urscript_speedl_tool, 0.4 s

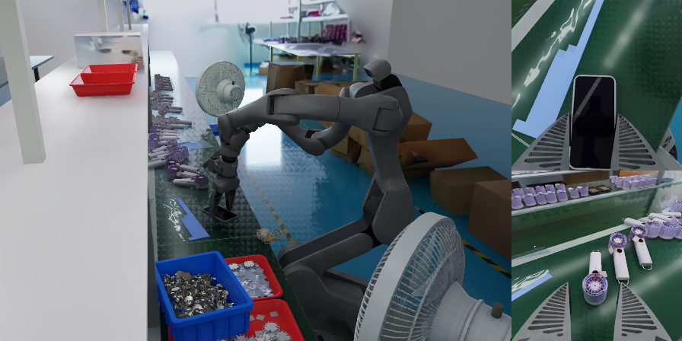R -216 686 1991, -69 70 18, 26 0 97, 83. L -138 758 1613, -16 97 19, 74 0 68, 74. Base. Camera 816, 0 34 94, 100 0 0

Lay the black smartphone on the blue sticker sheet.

speedl(in_tool([0.000, 0.000, 0.000, 0.00, 0.00, 0.00]), a=5) # right
rq_move(76) # right
speedl(in_tool([0.115, 0.134, 0.052, 0.00, -0.01, 0.01]), a=5) # left
rq_move(115) # left
set_base([0.000, 0.000, 0.000])
